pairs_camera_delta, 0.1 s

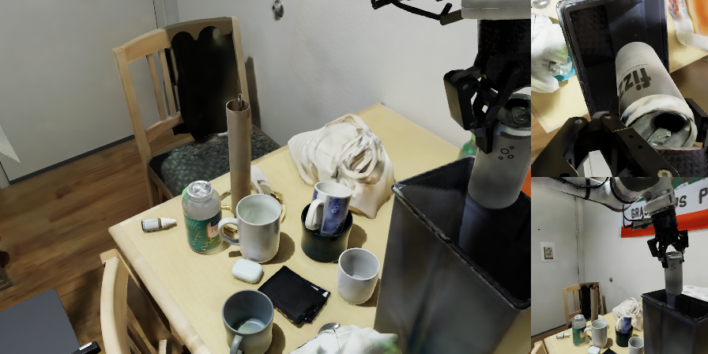R 265 -47 510, 27 73 63, 94 -35 1, 57. Camera 782, 0 -76 -65

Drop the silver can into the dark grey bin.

position x=+10 y=+34 z=+38 rotation rx=+1.5 ry=-2.1 rz=-1.2 grip=-1
